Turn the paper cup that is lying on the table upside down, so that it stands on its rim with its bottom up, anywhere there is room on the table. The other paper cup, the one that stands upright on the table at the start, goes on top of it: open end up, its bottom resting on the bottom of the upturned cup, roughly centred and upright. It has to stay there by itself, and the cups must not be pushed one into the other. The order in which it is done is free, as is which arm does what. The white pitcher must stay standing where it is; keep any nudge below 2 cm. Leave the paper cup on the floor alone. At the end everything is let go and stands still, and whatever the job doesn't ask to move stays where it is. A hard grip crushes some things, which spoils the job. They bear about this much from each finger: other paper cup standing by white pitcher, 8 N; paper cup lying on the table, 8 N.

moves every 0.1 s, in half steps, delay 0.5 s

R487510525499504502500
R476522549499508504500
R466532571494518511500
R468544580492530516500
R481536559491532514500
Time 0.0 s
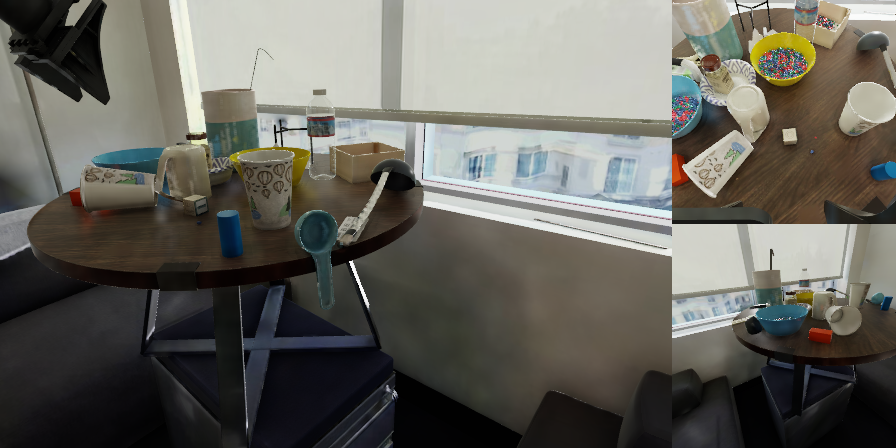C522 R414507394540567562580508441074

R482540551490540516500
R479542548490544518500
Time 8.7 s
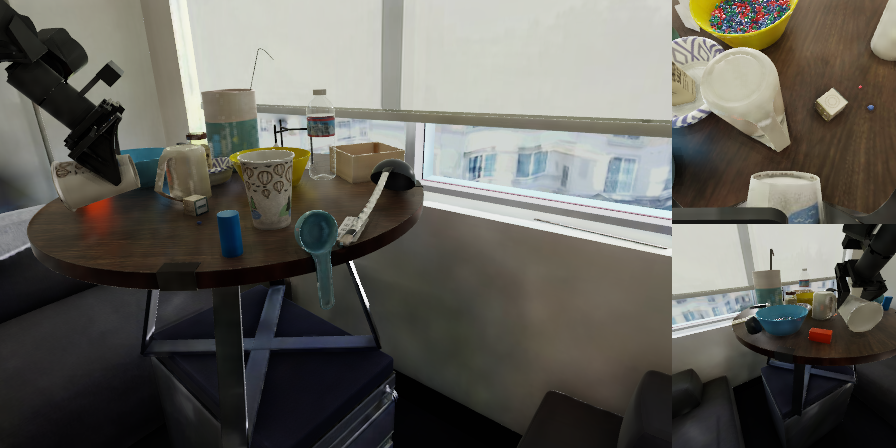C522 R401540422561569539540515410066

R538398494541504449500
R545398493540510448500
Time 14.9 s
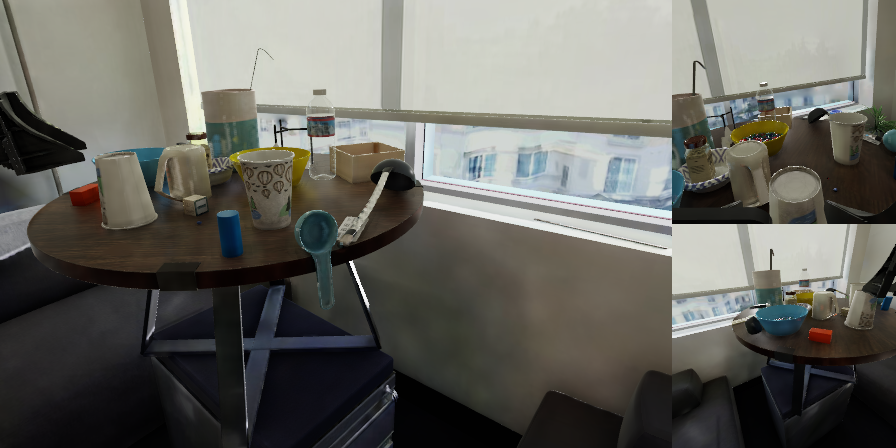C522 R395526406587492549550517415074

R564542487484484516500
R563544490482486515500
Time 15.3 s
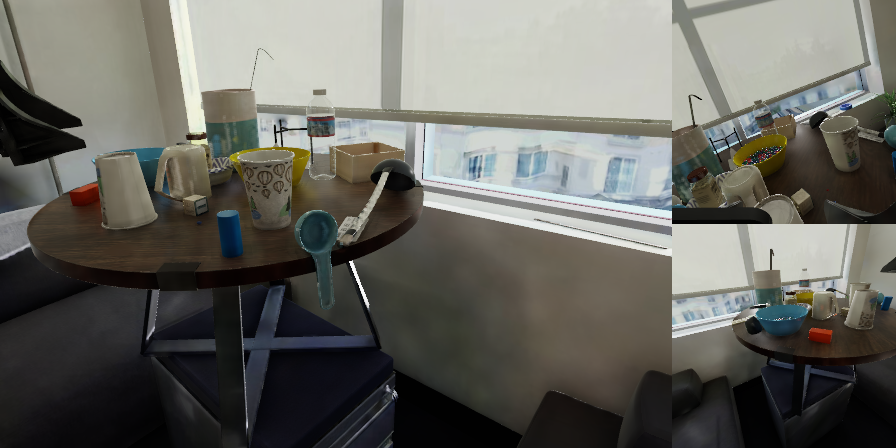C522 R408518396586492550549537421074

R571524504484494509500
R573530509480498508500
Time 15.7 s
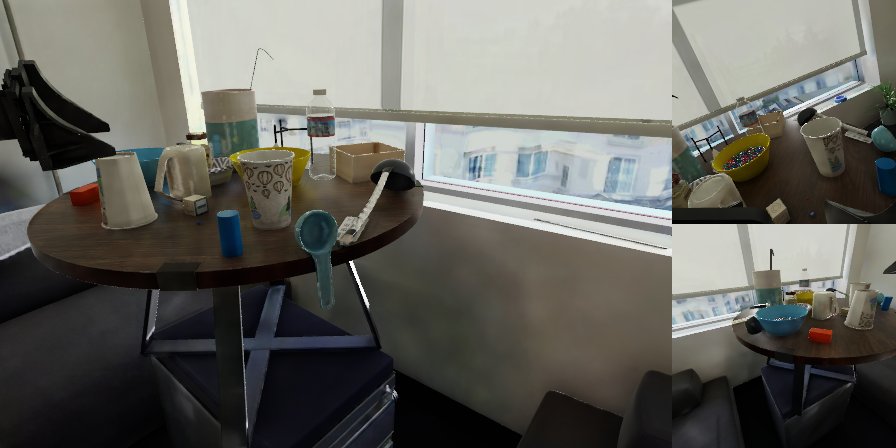C522 R421523390586502550547534418074

R575544516470508500500
R576548518468512499500
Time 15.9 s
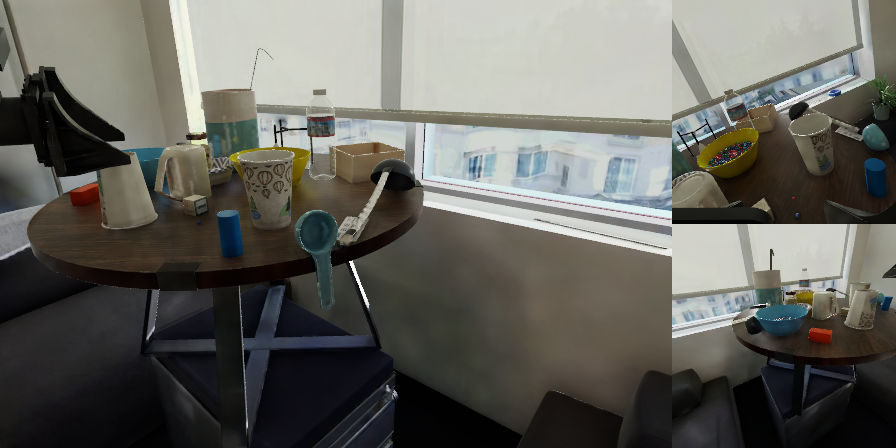C522 R428524390587506549545532417074

R568544518471514498500
R563542520476516496500
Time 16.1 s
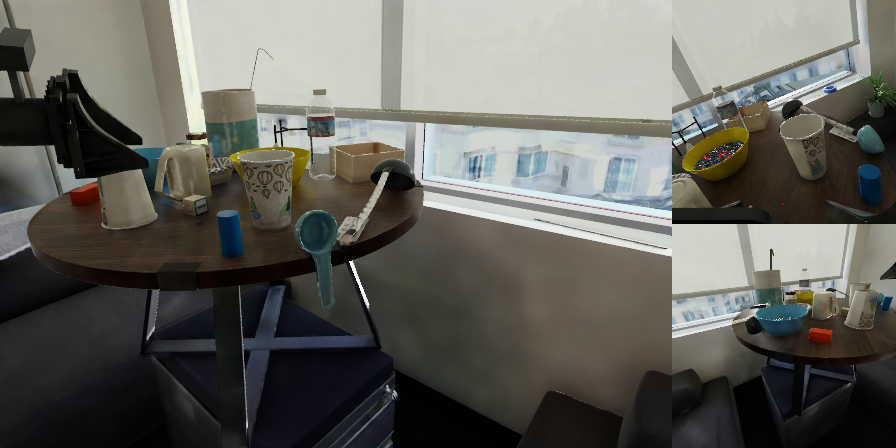C522 R432527390587510548544529415074

R556540516479516495500
R552538516481516493500
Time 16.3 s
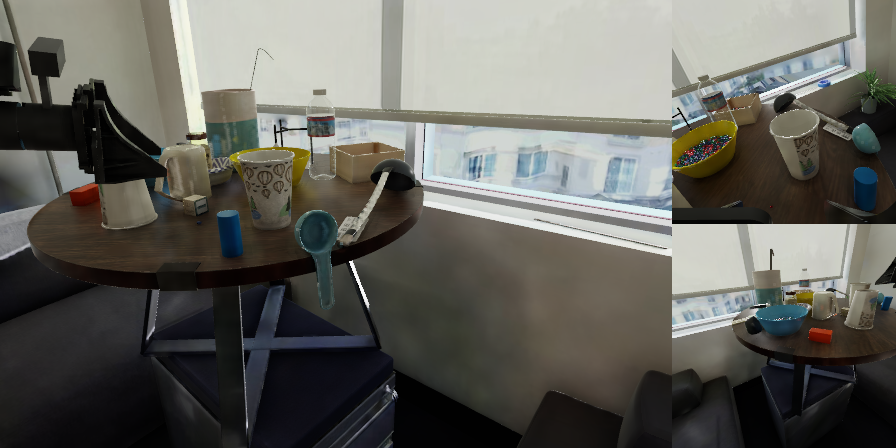C522 R438531391588514546542524412074

R546530514486516493500
R535510508493512491500
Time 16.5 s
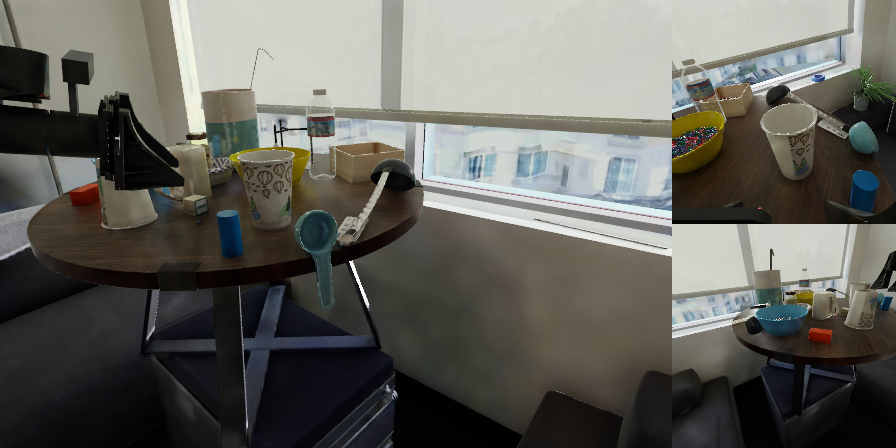C522 R442536394588520543541517410074

R531504509497510490500
R526504511501508492500
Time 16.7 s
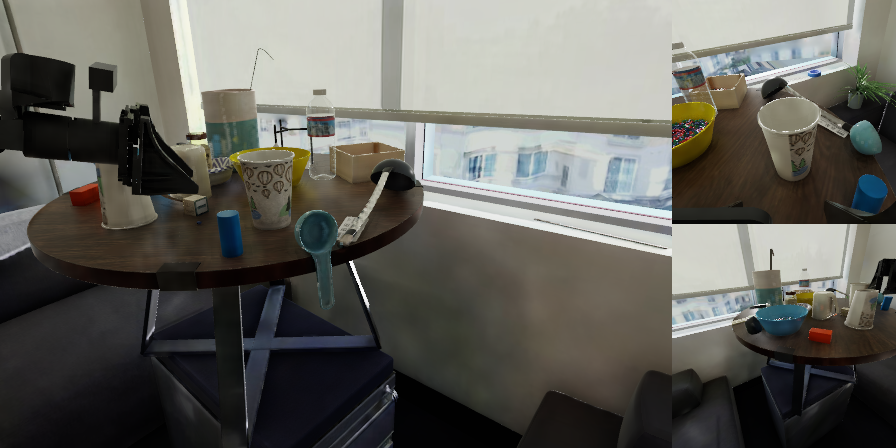C522 R446541396589523539538509408074

R525508513500508494500
R521510514500506494500
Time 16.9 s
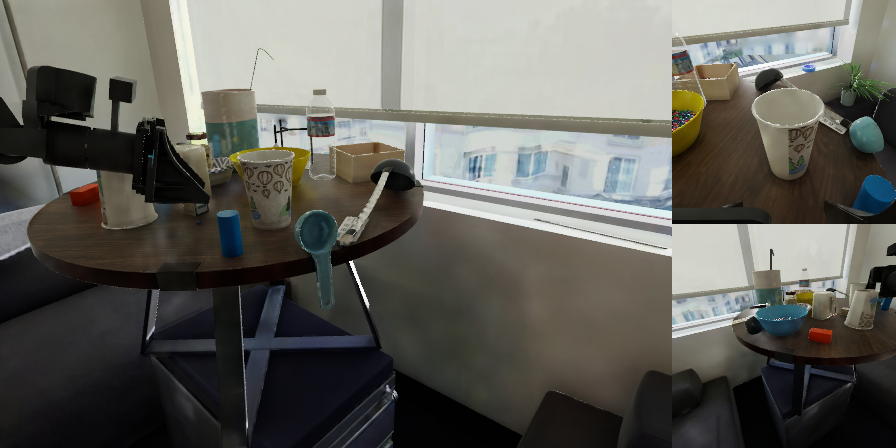C522 R448544396590525536536505407074

R519508513500506494500
R519508513502506494500
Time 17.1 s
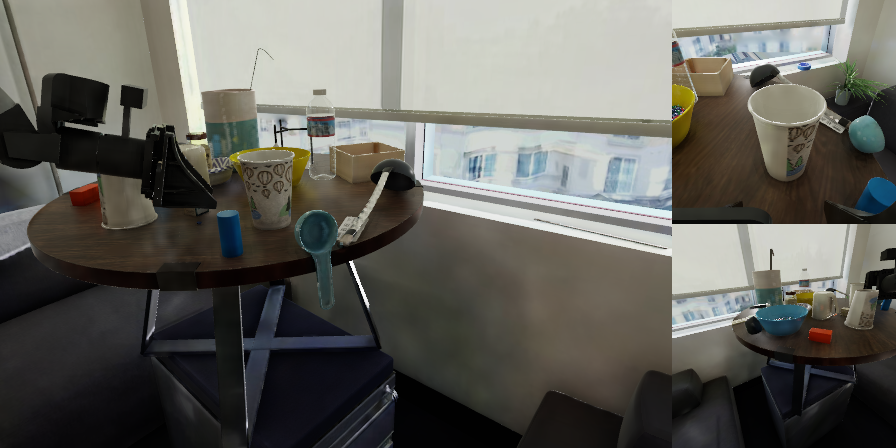C522 R450545397591525534535503406074

R518508515502506494500
R516506514502504494500
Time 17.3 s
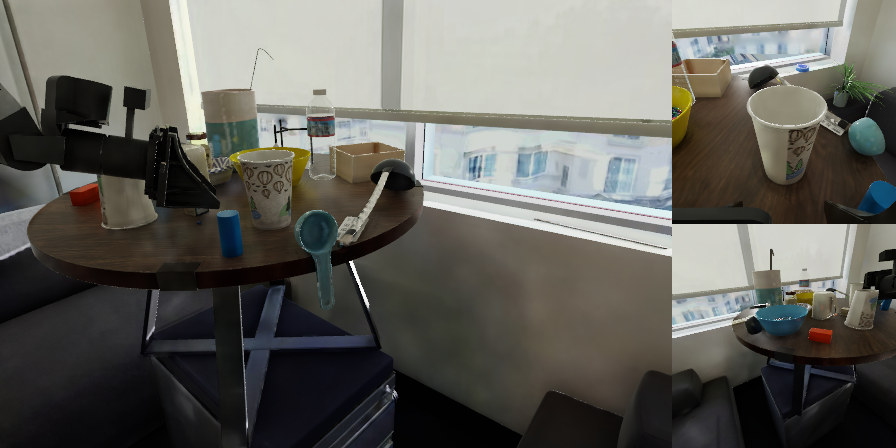C522 R451546398591524533534503406074

R513504511501504496500
R512500508501504496500
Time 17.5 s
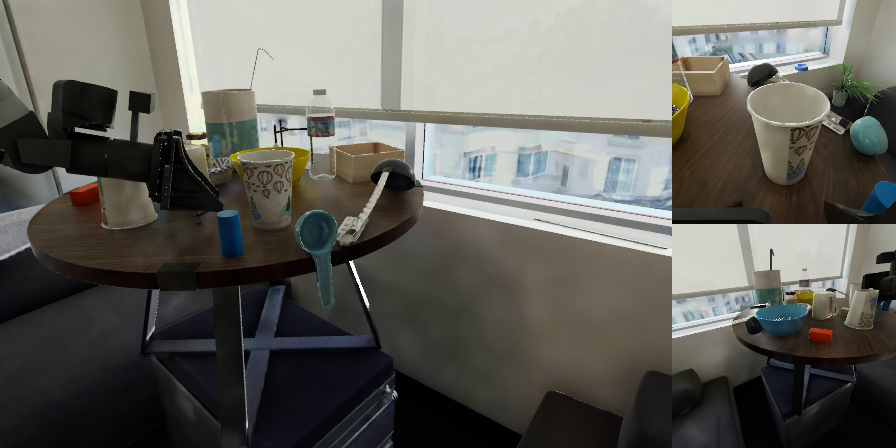C522 R452547398591524533533502406074

R510498508501504496500
R508500507
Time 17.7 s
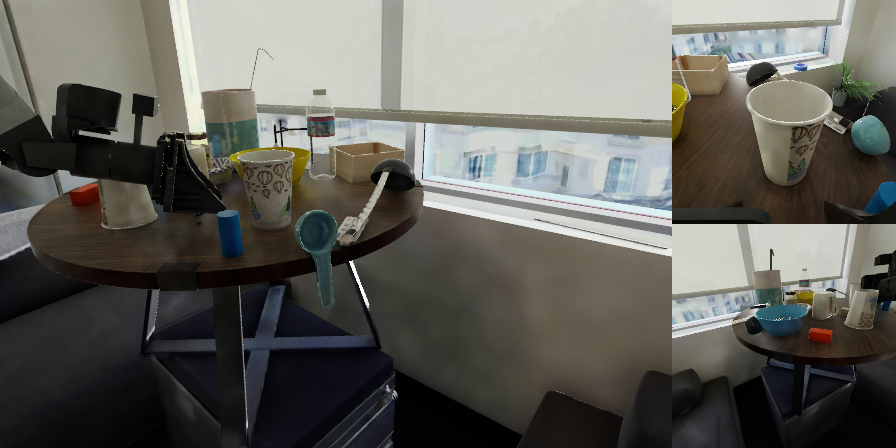C522 R453548399592524532533502406074

R509502505
R507502505
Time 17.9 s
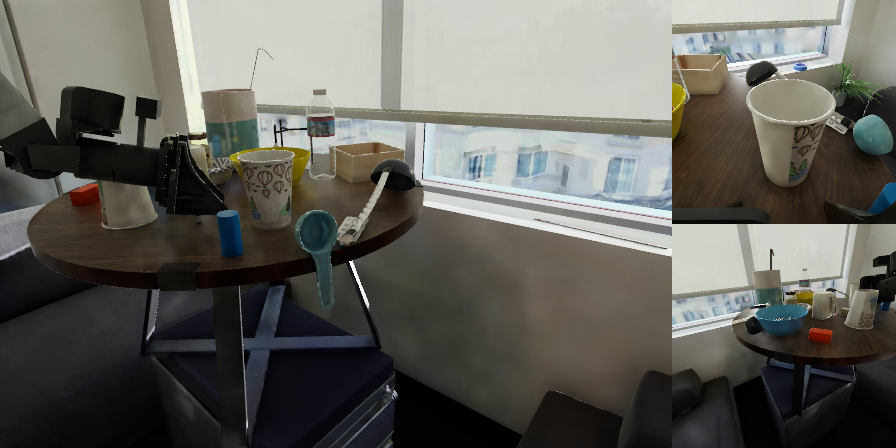C522 R453549399592524532533502406074

R507502505
R503498503
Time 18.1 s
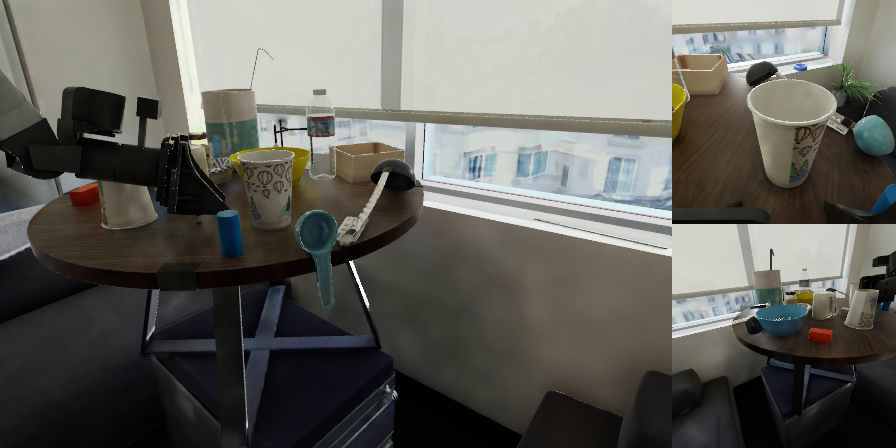C522 R453548400592524532533502406074

R504496501
R502496501
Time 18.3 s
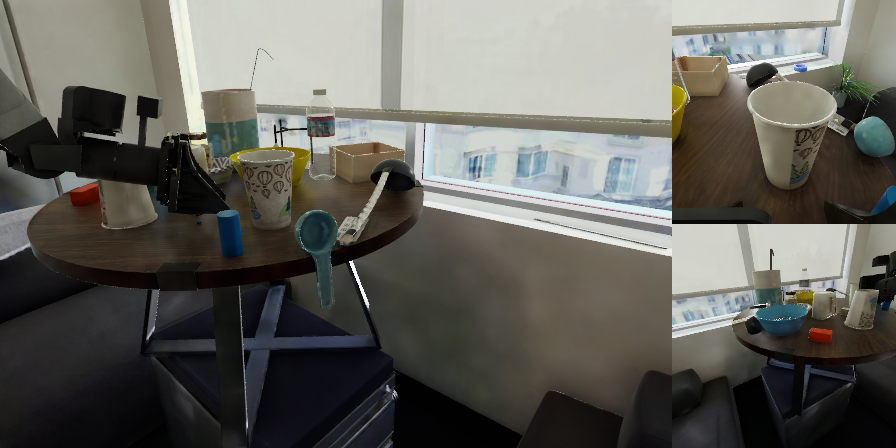C522 R454548400592524532532502405074

hold
hold
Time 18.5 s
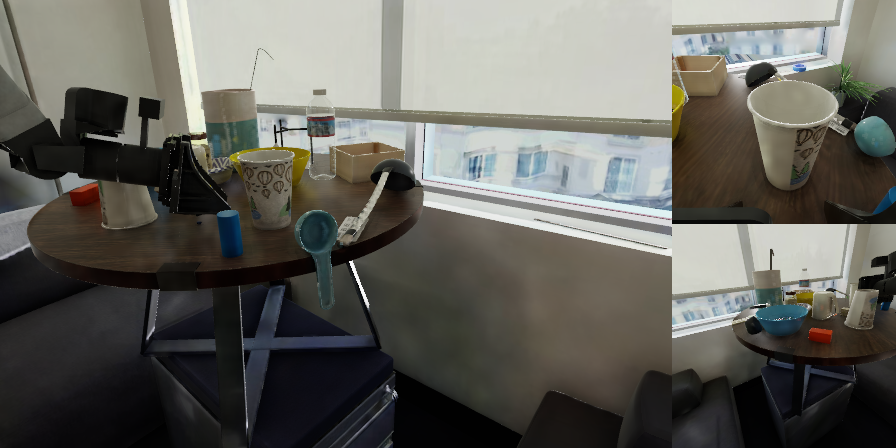C522 R454549400592524531531501405074

hold
hold
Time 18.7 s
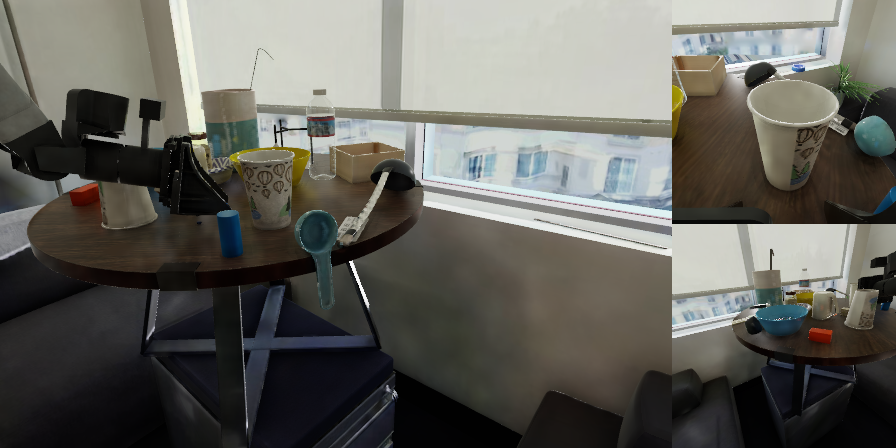C522 R454549400592523531531501405074

R516518503497502501500
R532534507497504503500
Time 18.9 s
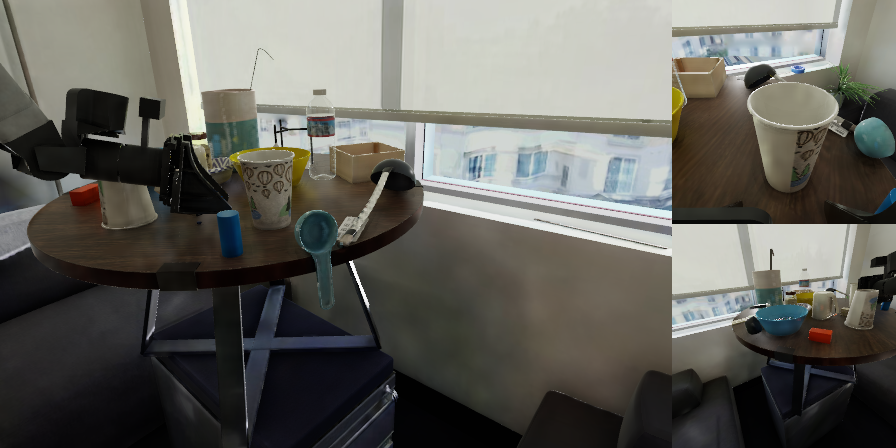C522 R454548400593522531531502405074

R548536508497506501500
R553528506499508502500
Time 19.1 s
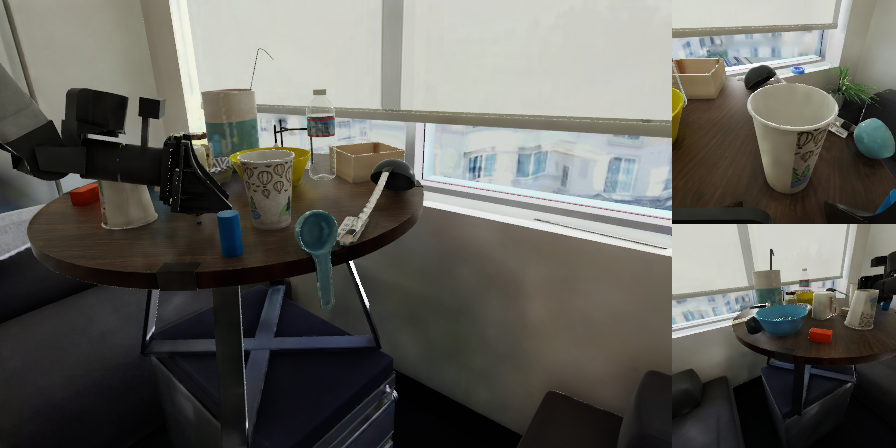C522 R454548400593522531531502405074

R542510500500508500500
R540498501503506497500
R534498501503506499500
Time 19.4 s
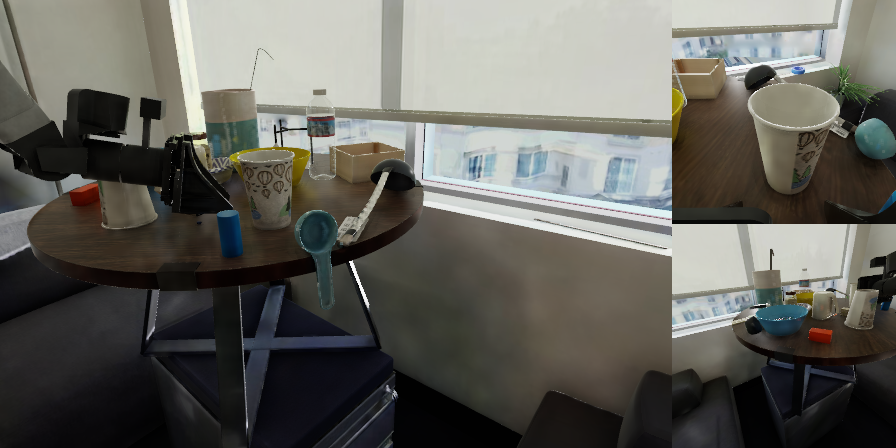C522 R456551402593523530531501405074

R534506499
R528508493500506500500
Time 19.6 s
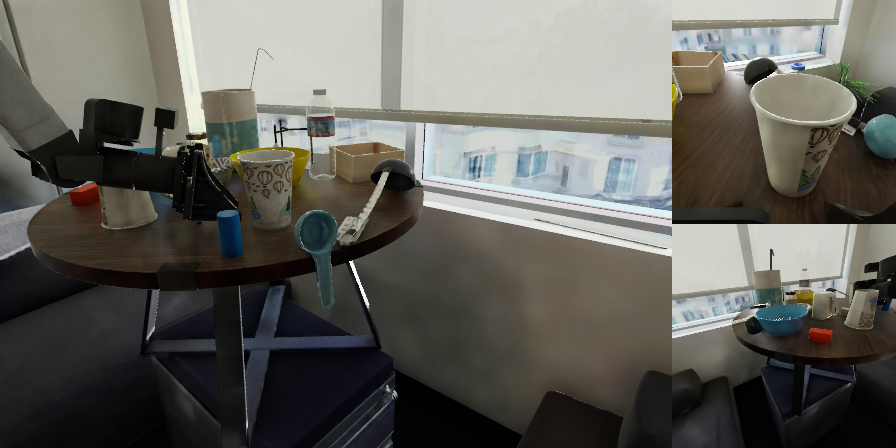C522 R460554403593524528529500404074

R524508492
R520510492
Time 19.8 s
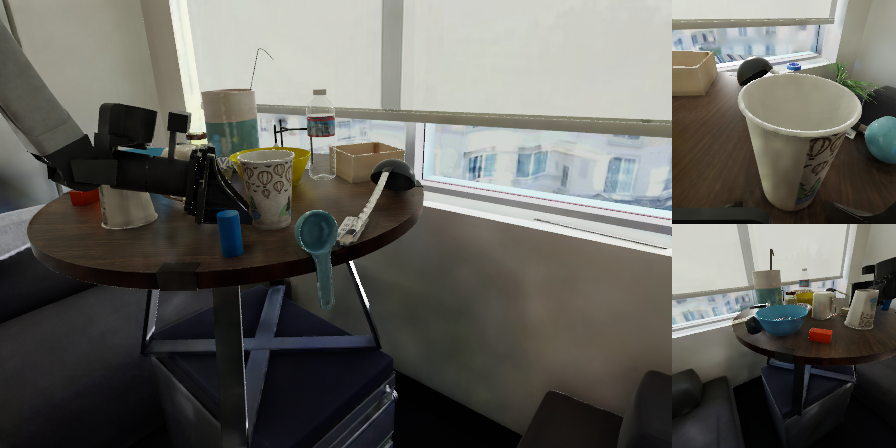C522 R463553404594522527527502404074

R521508495500504500500
R523506495
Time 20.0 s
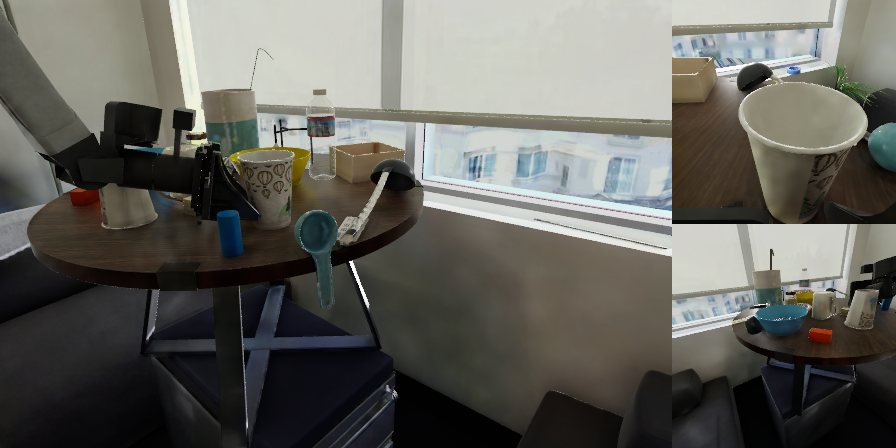C522 R466553405594521526526502404074

R521508495
R519506494500504500500
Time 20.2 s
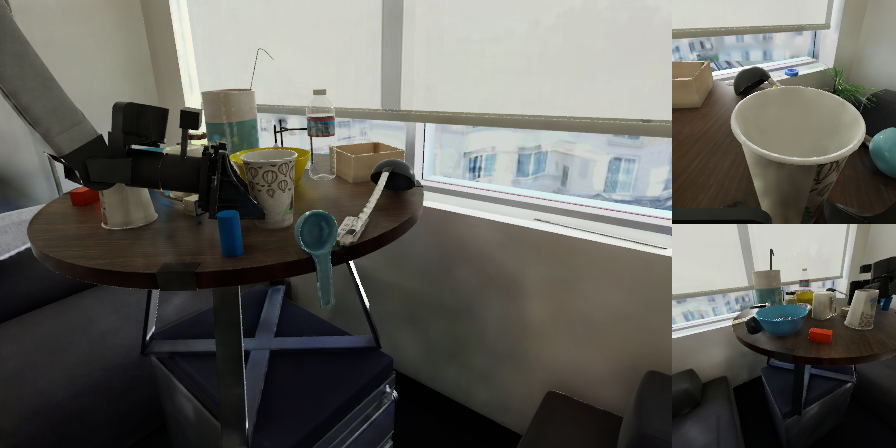C522 R467553405595521525525502403074

R513506494
R509506493
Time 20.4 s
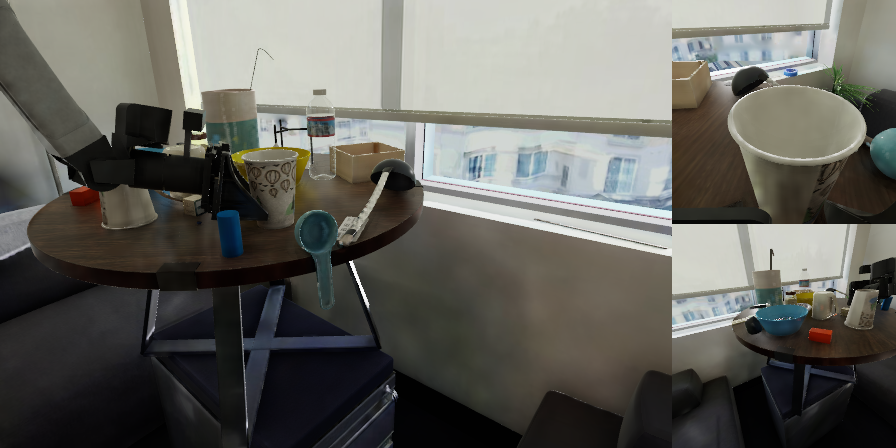C522 R468553405595520525525503403074

R505506491
R505504491
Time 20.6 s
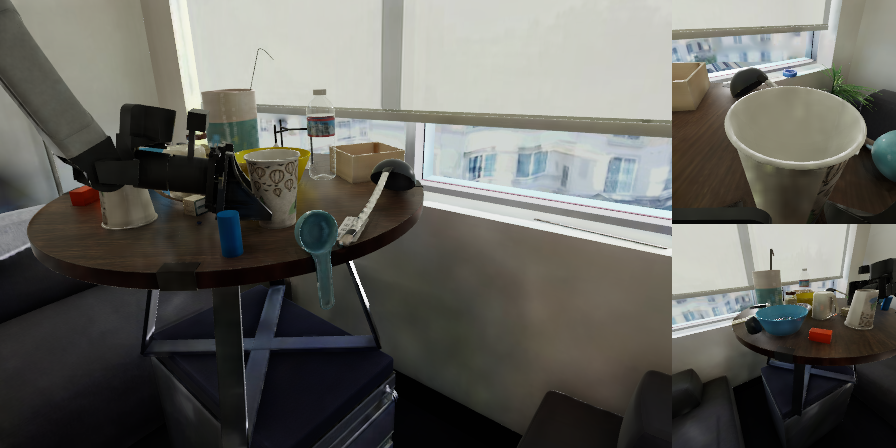C522 R470553405595520524524503403074

R505504491
R505504491
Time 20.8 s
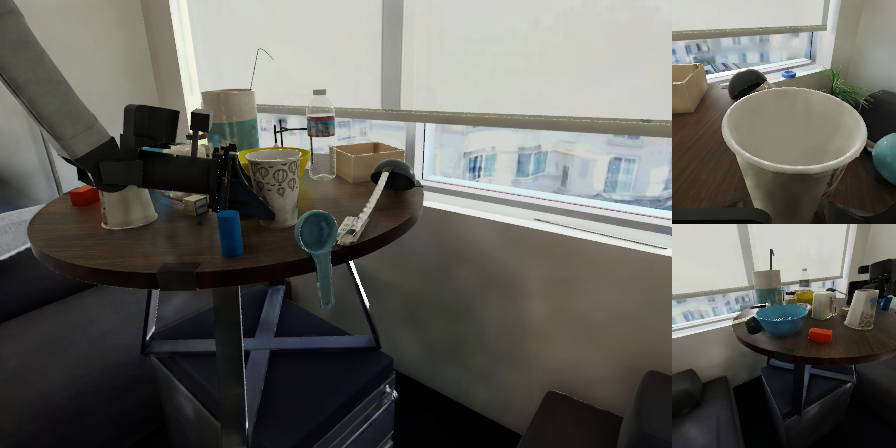C522 R471553406595519524524503403074

R505504493
R502504494
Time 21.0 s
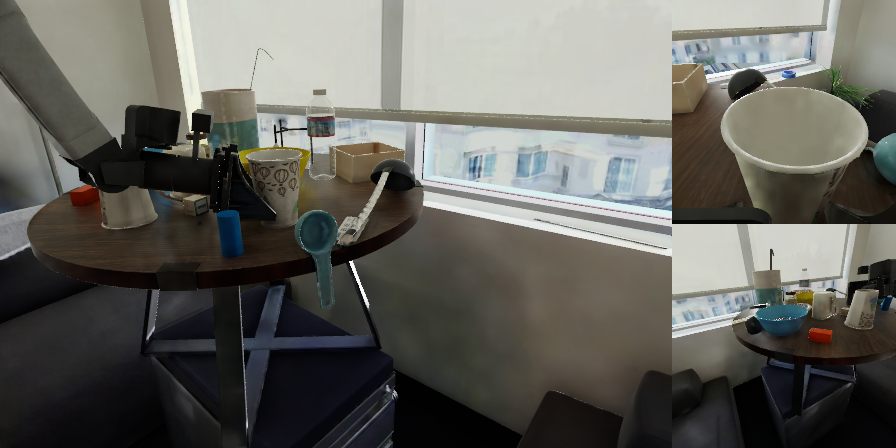C522 R471554406595520524524503403074

R501504496
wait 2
R506502502
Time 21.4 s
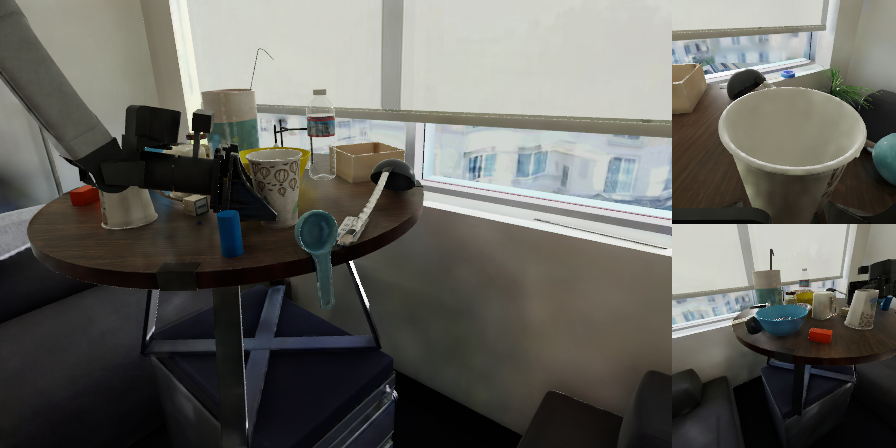C522 R471554405595520523523503403074

R510502501
R516502503502502501500
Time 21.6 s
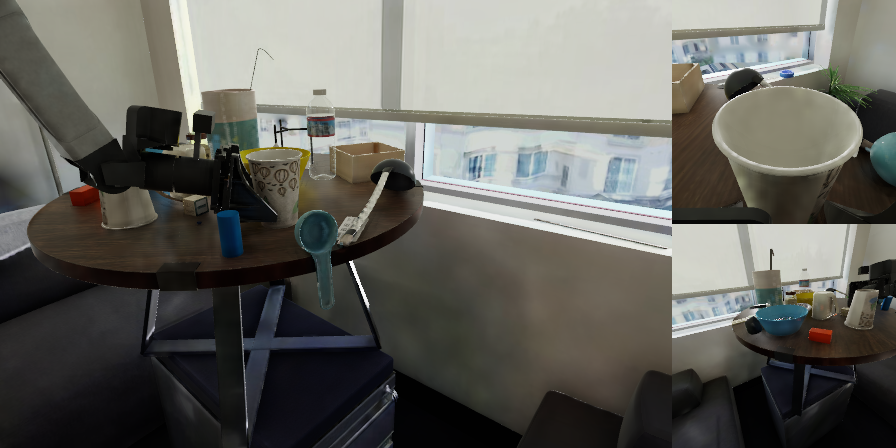C522 R471554405595520523523503403074

R518500504
R513502505
R505504504
R499508502
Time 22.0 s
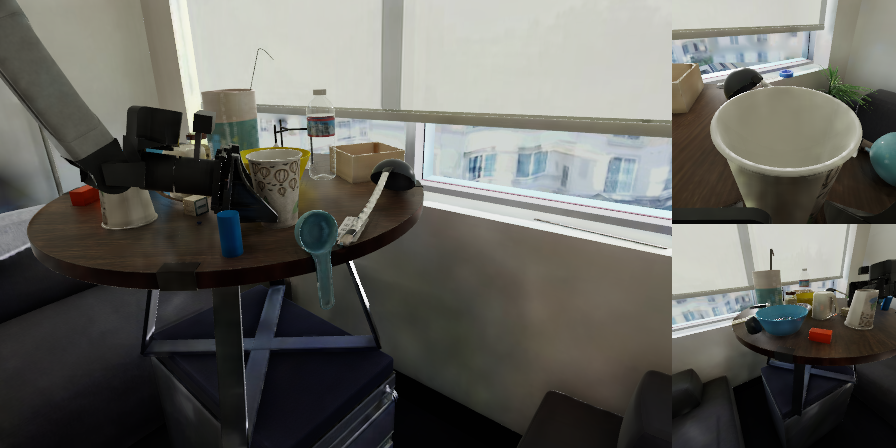C522 R472554405595520523523503403074

R497510501
R497510501
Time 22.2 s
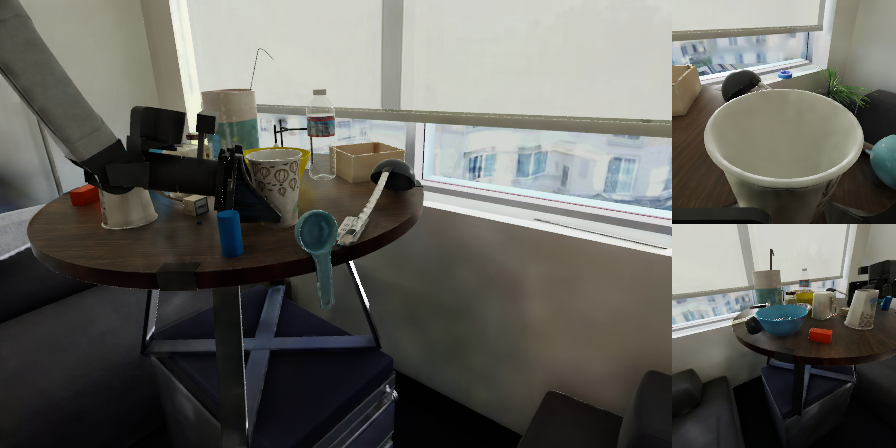C522 R474554405596519522522503402074

R497510501
R497508501
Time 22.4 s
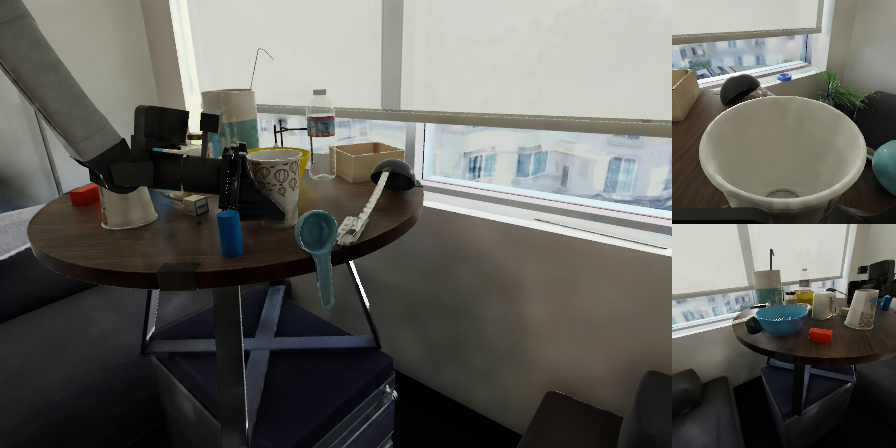C522 R475553405596518522521504402074

R497506501
hold
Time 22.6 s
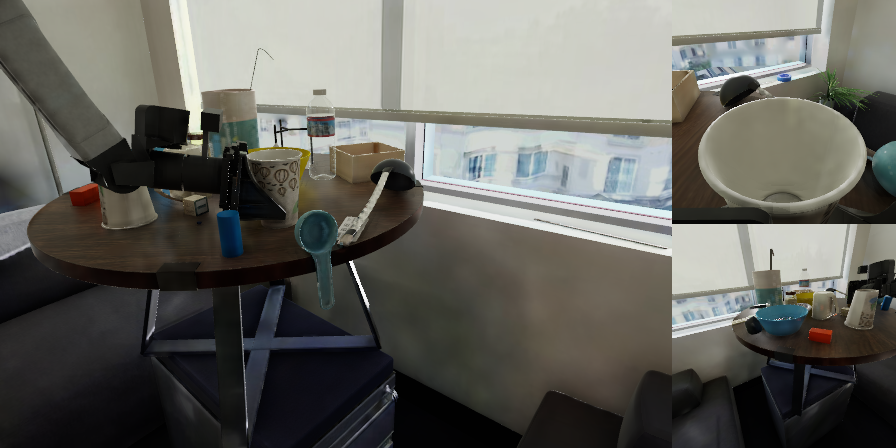C522 R475553405596518522521504402074

hold
hold
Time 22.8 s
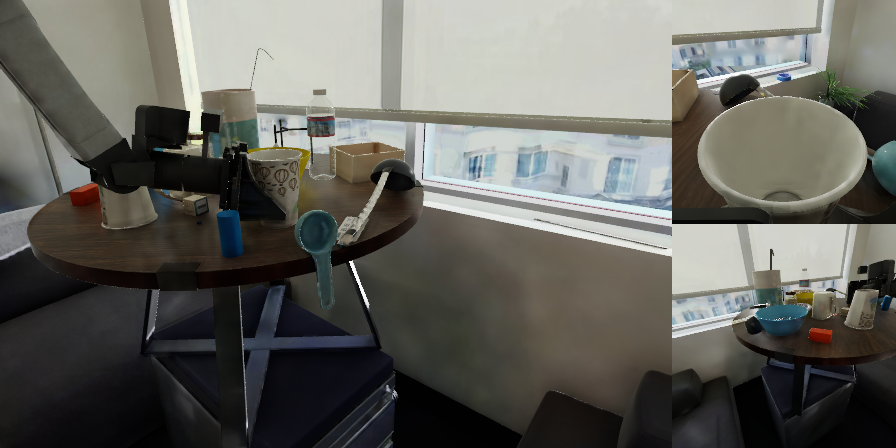C522 R475554405596519522521503402074

hold
R499500502503500499493
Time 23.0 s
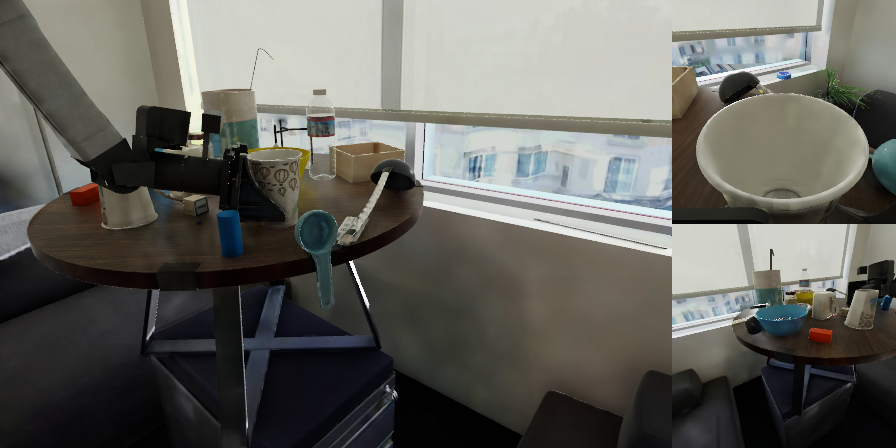C522 R475554405596520521521503402074

R500498500501500498493
hold
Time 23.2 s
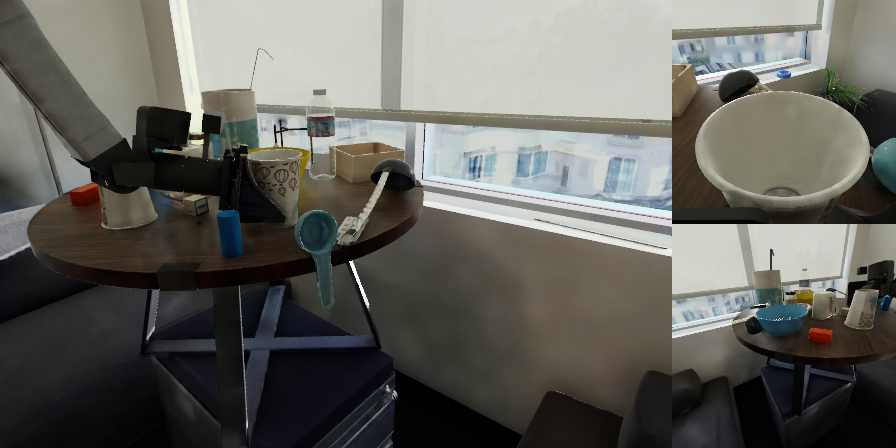C522 R475554405596520522521503402074

hold
hold
hold
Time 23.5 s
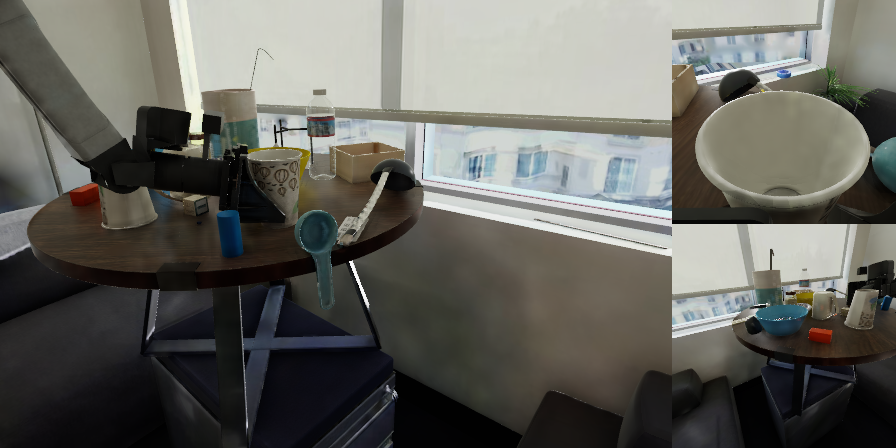C522 R475554405596520522521503402068

hold
hold
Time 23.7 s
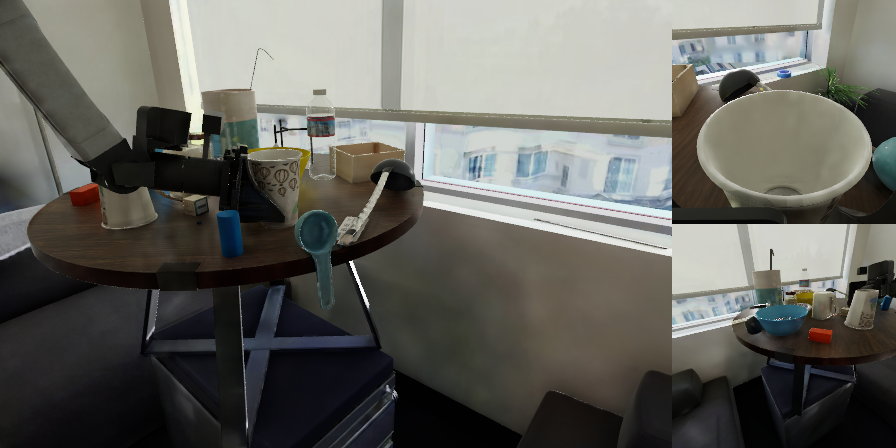C522 R475554405596520522521503402067

hold
hold
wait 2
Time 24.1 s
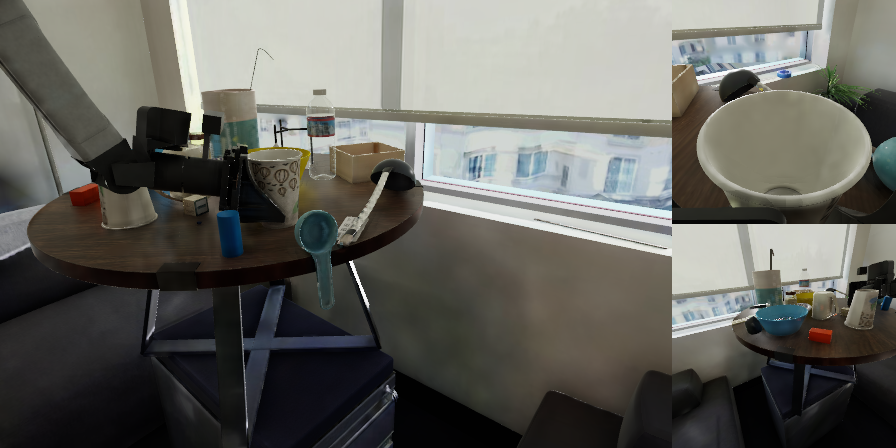C522 R475554405596520522521503402067

hold
hold
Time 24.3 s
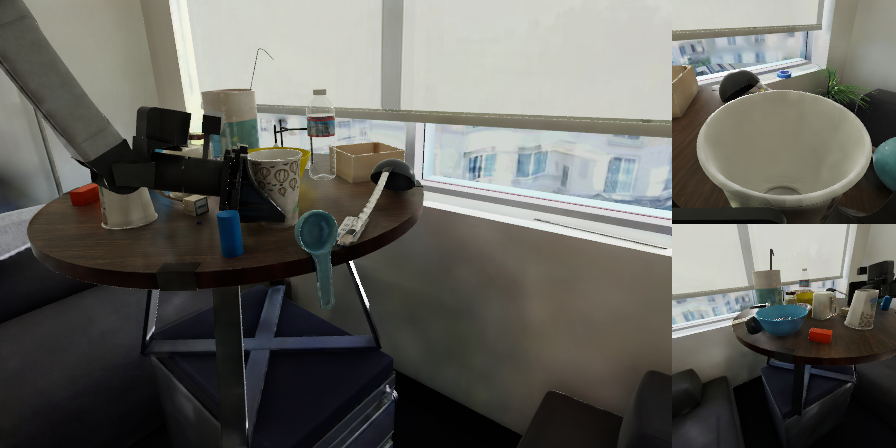C522 R475554405596519522521503402067

hold
R489472500500498500495
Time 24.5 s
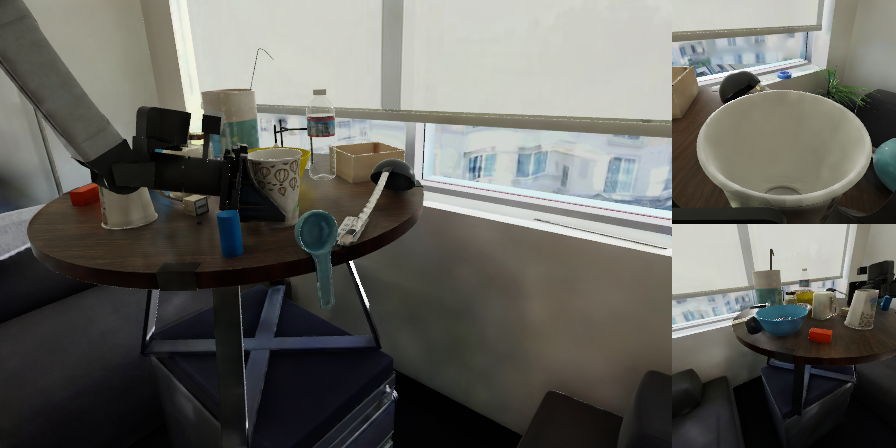C522 R475554405596519522522504402067

R482442502500496500495
R460406505500486500495
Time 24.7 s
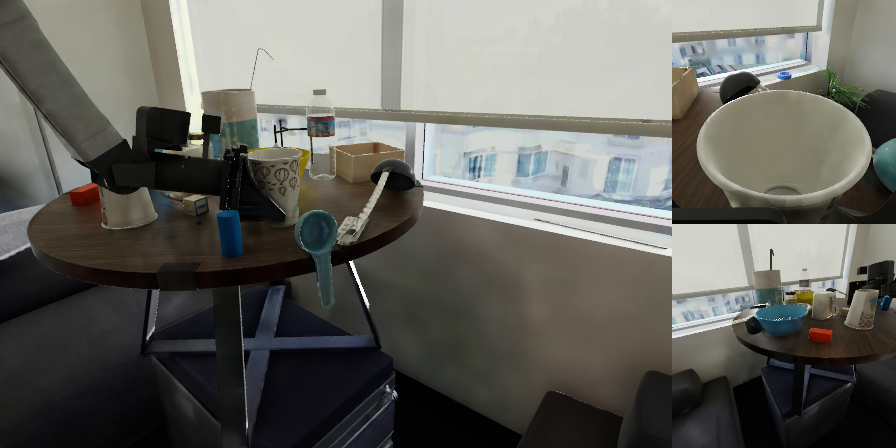C522 R475554405596519522522504402067

R444370510503478499509
R422358517503470497500
R407368522501466498500
R393400521495464502500
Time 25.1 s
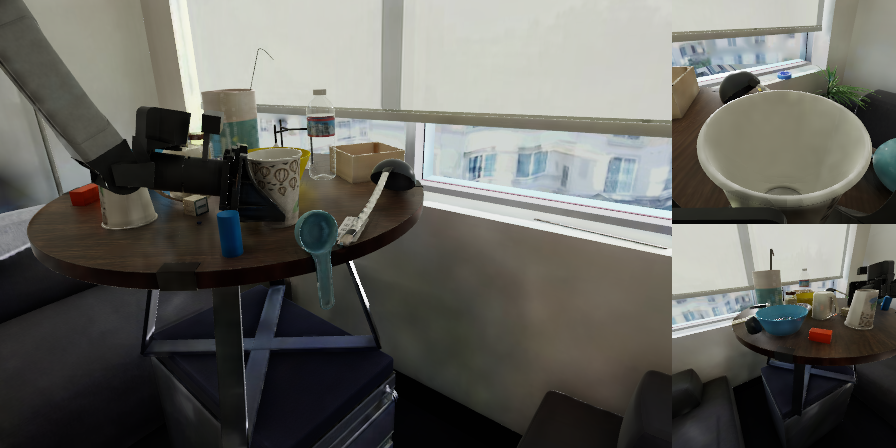C522 R474553404595520522522503402067

R384424516491464507500
R377440512488466509500
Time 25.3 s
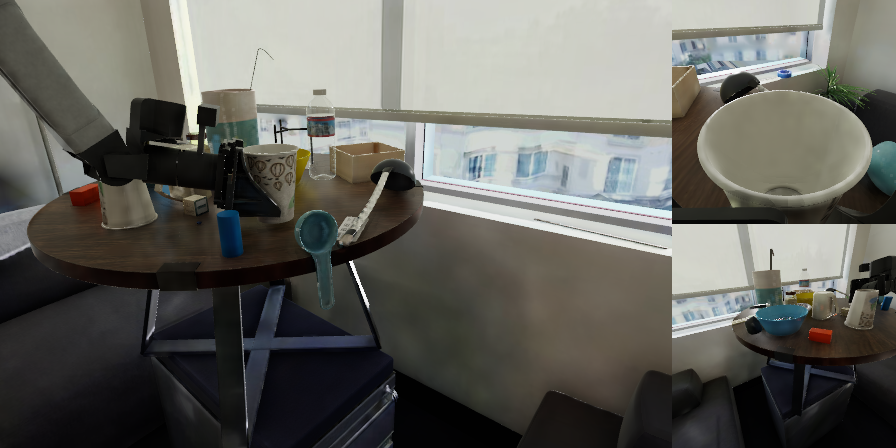C522 R471546404595520525525503403066

R374446508488466509500
R381460507491470507500
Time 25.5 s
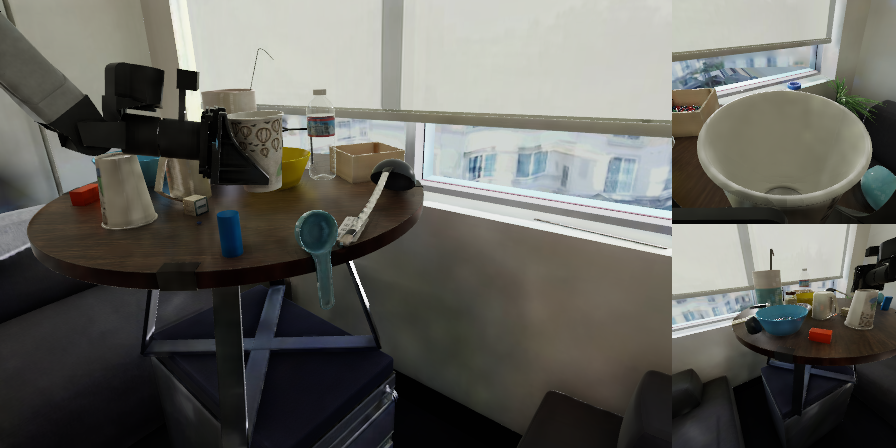C522 R466532406593515533532506405067

R391474504491472507500
R401488499489476507500
